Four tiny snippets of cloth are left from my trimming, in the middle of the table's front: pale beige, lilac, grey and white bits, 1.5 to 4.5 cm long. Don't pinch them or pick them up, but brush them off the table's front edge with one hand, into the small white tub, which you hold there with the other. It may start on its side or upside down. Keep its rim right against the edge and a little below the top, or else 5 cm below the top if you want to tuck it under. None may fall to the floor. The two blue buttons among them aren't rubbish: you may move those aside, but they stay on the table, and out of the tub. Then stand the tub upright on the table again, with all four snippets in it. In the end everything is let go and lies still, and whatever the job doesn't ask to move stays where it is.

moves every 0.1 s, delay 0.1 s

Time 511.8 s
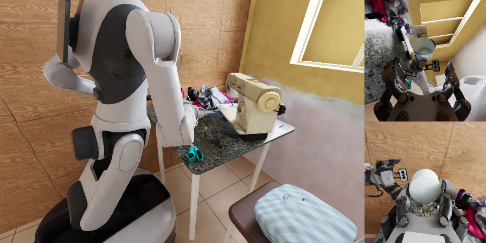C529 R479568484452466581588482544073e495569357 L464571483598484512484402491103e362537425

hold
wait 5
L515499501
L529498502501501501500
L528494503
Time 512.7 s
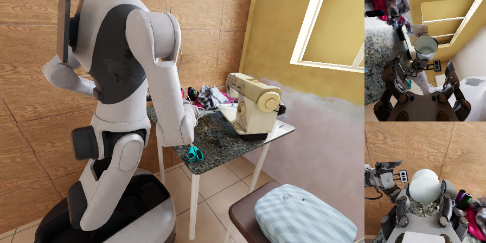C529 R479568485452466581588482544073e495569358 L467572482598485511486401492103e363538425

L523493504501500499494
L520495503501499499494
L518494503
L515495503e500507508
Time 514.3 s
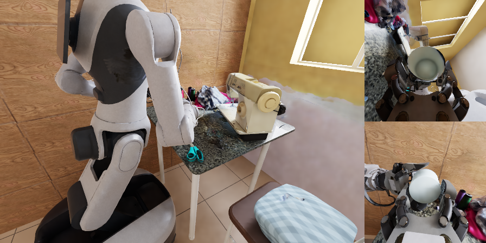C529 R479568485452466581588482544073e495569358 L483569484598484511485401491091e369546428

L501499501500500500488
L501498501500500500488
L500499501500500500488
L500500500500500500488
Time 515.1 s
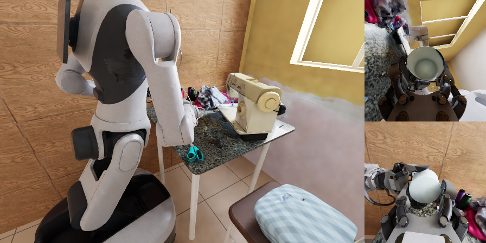C529 R479568485452466581588482544073e495569358 L483569484598484511485401491079e369546428

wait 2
R499500500500500500516
R499500500500500500516
R500500500500500500511
R502501500
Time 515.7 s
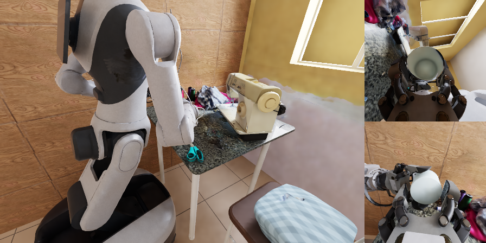C529 R479568485452465581588482545087e495569358 L483569484598484511485401491079e369546428

R502501500
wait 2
R507501489
R512501479
R516503472
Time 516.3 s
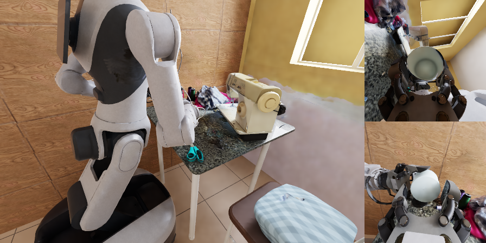C529 R480568483452465581588482544088e495569357 L483569484598484511485401491079e369546428

R518503469
R519504468
R517505477492501497500 L495509503507498505500
R515506485485502495500 L490519505513497510500
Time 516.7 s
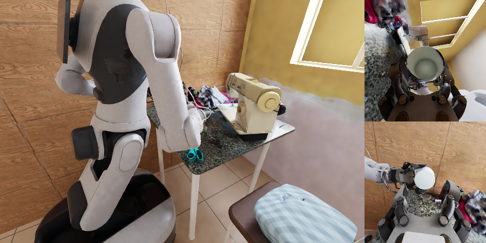C529 R488569470452467582588482544088e499565346 L483570484598486511487402489079e369545428

R515503488484503495500 L487522507514496511500e496494496
R514504489483503495500 L487522507515496511500
R515504489483502494495 L487522505515496512500
R516504490483502494495e519481482 L487521506514495512500
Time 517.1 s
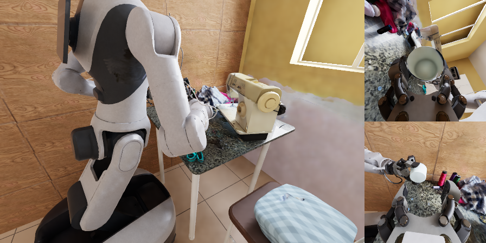C529 R494571466454492589589488544087e502560336 L479579486599499514503406467079e368544426

R517504490483502494495e523480484 L487517504515496511500e494492496
R516505490483501494500 L486515503516498510500e489492501
R517504491484502494500 L486514499516501509500
R518503492484502493500 L486513500517502508500
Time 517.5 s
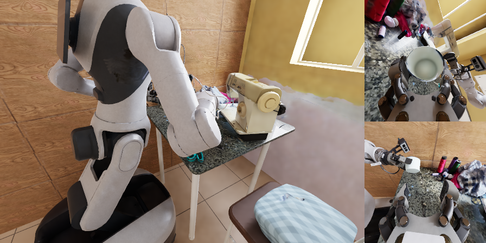C529 R500574463457515589589493544082e508553330 L474585488598509519518416449079e367541424

R518503492483502493500 L486512500517502507500e487494506
R519502492483502494500 L485510499517502507500e482492509
R518502491484502494495 L486510492517503508500
R519503492484502493495 L486509491516503508500
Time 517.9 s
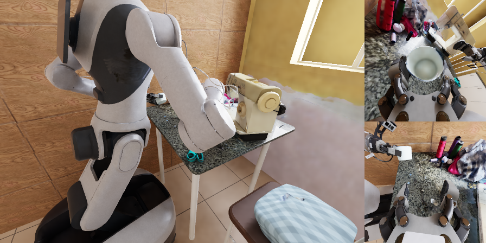C529 R508576458463543582591498542081e516548329 L468590488597515520525437426079e363538426

R518503492483502494495 L486506490516506506500e482490509
R518502493484502494500 L486505489516509505500e475491519
R511499497491501496500 L486507483515511505500
R503497501 L486508481514511505500
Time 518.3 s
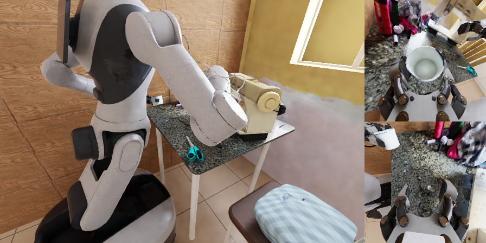C529 R515578455469564571592501540076e522545332 L463592484597518515521460411079e357534429

L486508480515511505500
L486507480515510505500e480486516
L483508475512513505500e478484520
L481508468509517505500
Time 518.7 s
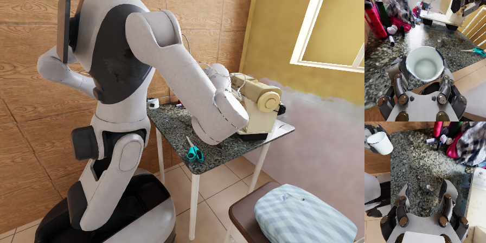C529 R516578455470565570592500539075e523545333 L457595476597523504508482402079e350530434

L481508471508516505500
L484507475506513504500
L487505480505510503500
L493503488503506501500
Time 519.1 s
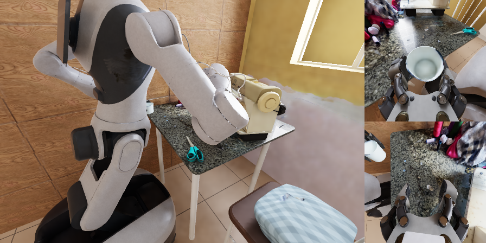C529 R515578455470565570592500540075e523545333 L451598467595528488490492401079e345525440

L494502490502505501500
L493503489503505502500
L493503489502505502500
L495502491502505501500
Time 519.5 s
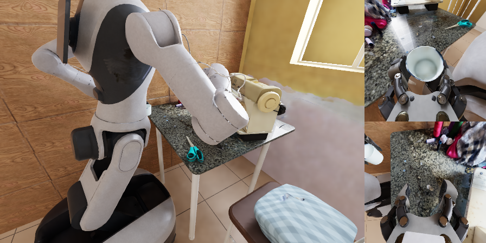C529 R515578455470565570592500540075e523545333 L448599462593531482482497402079e343523442

L495502493502504501500
L496502493501503501500
L496501493501503501500
L496501494501503501500
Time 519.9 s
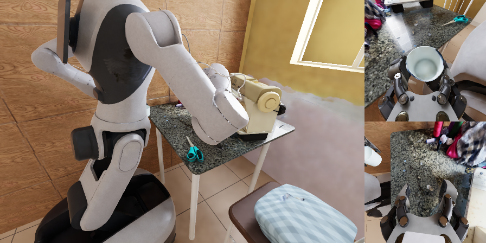C529 R515578455470565570592500540075e523545333 L446600459592533477476499403079e342522444

L496501494501503501500
L498500496
L499500498
hold
